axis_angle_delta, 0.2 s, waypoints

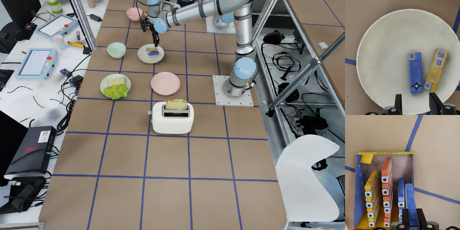R 505 -233 168, 25 10 -96, -35 94 0, 12. L 546 59 110, 0 0 -100, 29 -96 0, 38. Camera 456 1138 999, -4 -49 -87, -100 -1 5

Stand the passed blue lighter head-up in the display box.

right position: 0.1 -0.6 -2.2; rotation: 0.95 0.29 -0.09 1.0; gripper: 0.0
left position: 1.2 0.2 -1.6; rotation: 0.00 0.39 -0.92 0.4; gripper: 3.9
